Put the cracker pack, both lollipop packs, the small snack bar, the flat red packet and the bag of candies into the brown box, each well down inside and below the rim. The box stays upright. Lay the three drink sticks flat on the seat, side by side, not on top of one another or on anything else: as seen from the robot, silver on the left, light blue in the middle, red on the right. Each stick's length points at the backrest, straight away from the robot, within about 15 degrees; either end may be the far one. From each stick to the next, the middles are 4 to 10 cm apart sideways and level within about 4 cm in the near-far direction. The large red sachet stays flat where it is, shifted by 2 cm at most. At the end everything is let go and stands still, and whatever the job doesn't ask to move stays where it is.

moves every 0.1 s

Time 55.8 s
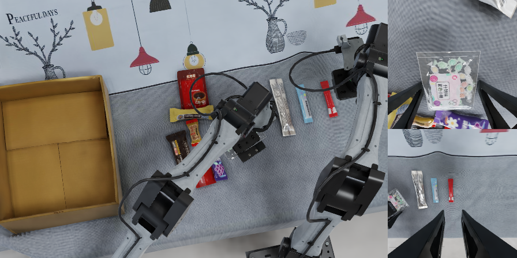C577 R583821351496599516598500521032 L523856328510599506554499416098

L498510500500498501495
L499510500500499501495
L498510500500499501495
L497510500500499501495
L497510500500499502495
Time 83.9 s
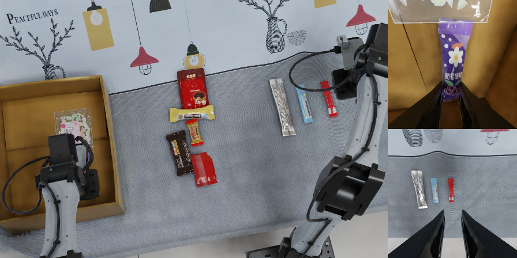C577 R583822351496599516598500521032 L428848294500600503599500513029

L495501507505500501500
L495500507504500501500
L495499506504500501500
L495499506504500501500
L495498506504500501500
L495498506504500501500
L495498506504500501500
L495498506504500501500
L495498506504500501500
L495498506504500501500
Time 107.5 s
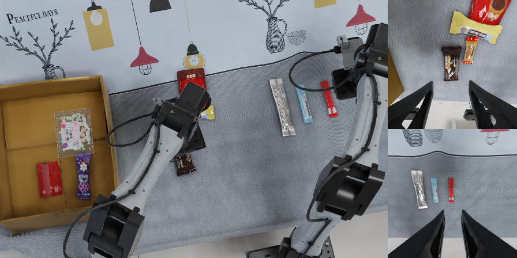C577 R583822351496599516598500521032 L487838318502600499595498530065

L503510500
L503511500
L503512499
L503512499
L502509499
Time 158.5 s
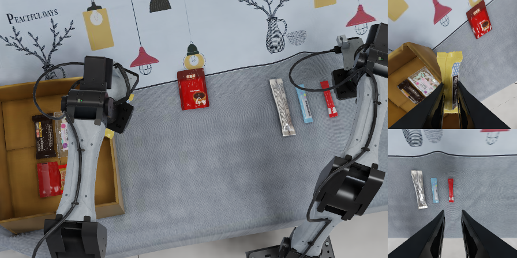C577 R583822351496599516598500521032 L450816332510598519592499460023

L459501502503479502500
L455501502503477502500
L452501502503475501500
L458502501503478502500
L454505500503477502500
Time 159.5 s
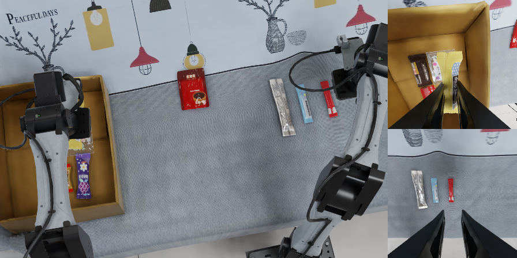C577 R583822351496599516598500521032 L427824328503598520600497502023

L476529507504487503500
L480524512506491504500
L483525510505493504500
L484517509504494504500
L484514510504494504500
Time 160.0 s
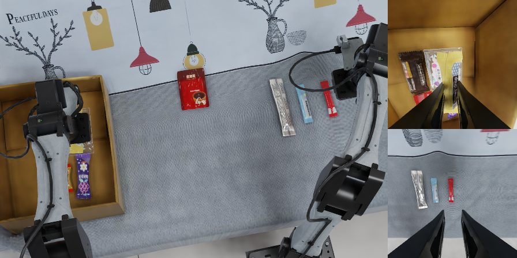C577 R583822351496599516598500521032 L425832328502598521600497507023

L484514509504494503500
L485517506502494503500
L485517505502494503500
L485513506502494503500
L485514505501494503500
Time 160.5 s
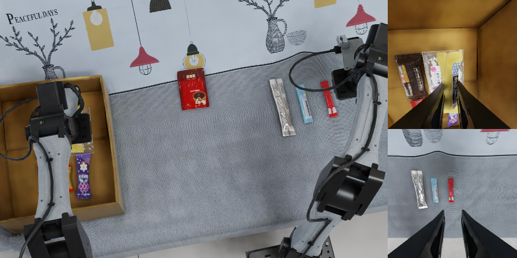C577 R583822351496599516598500521032 L425836329501597523600497507023

L485515505501494503500
L486517504500494503500
L486517503500494503500
L486515503500494503500
L486513503500494502500
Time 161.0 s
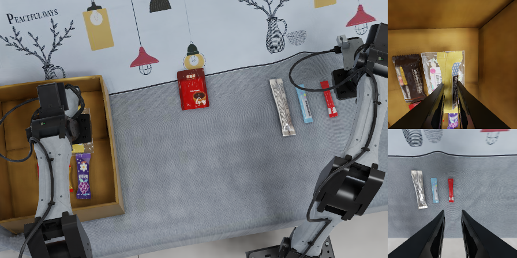C577 R583822351496599516598500521032 L425837329501597524600497508023

L486512503500495502500
L486511503500495502500
L486511502499495502500
L486512502499495502500
L486512502499495502500
L487512502499495502500
L487512502499495502500
L487512502499495502500
L487512502499495502500
L487512502499495502500
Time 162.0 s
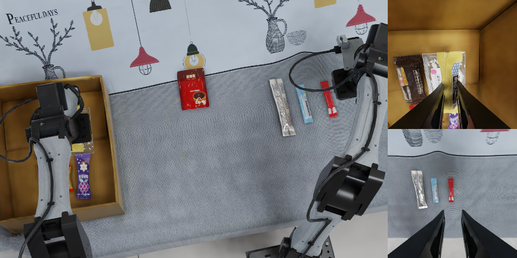C577 R583822351496599516598500521032 L424837330500597525600497509023

L488511501499495502500
L492510500498496502500
L496507500
L498504501
L498504501
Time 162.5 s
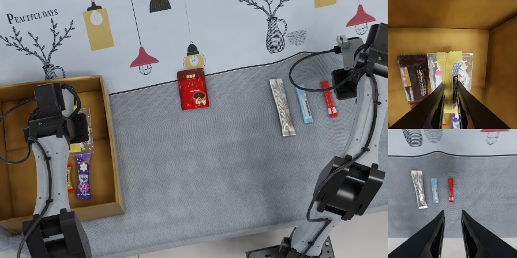C577 R583822351496599516598500521032 L422839330498597524599499512023

L499504501
L499504501
L499504501
L499503501
L499503501
L499503501
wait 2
L499500501500500500521
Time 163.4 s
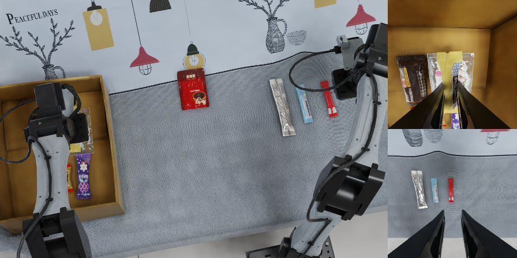C577 R583822351496599516598500521032 L421840330498597524599499512027

L500500501500500500521
L499497501500500500511
L500494501
L500478501
L499462501
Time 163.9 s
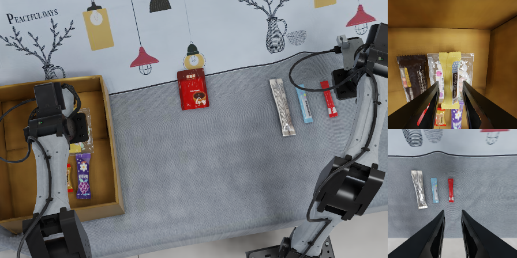C577 R583822351496599516598500521032 L421838331498597524599499512043

L500442499
L501431493500500500500
L503430483502500500500
L505431474504500500500
L507436468506500500500
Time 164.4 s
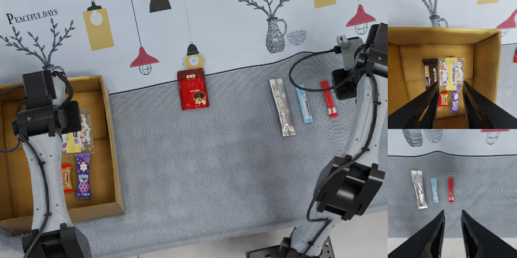C577 R583822351496599516598500521032 L421817331497596529599500512043

L506438469508500501500
L505454477506500500500
L504470485504501500500
L503482490
L503486492
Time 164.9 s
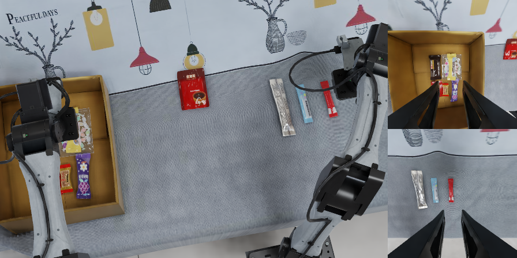C577 R583822351496599516598500521032 L422807327495594534599500513043

L503486492
L503486492
L503486492
L503486492
L503486492
L503486492
L502486494
L501488496
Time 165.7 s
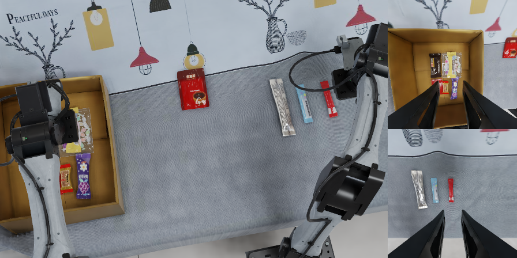C577 R583822351496599516598500521032 L422805325495594534599500513043

L501492499
L501495500
L501496501
L501496501
L501496501
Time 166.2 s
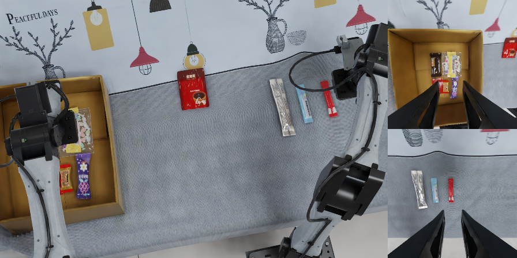C577 R583822351496599516598500521032 L422805324495594534599500513043

L501496502
L501496501
L501496502
L501496502
L501496502
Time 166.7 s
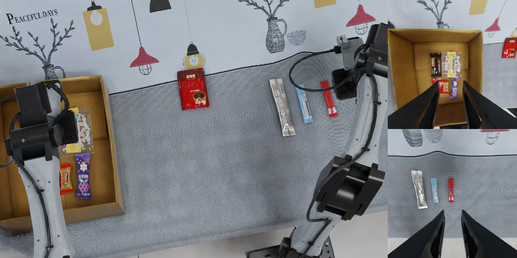C577 R583822351496599516598500521032 L422805324495594534599500513043

L501496501
L501496502
L501496501
L501496501
L501496501
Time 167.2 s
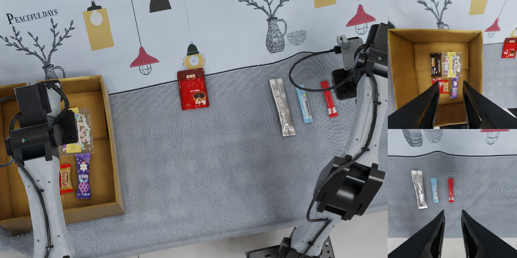C577 R583822351496599516598500521032 L422805324495594534599500513043

L501496501
L501496501
L501497501
L501497501
L501496501
L501497501
L501497501
L501497501
done
